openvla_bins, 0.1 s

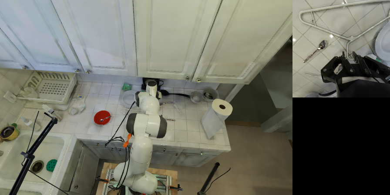R 41 90 1428, 0 57 82, -74 -56 39, 32. Camera 1291, 0 -57 -82

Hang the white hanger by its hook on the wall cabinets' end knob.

128 130 132 128 128 128 98
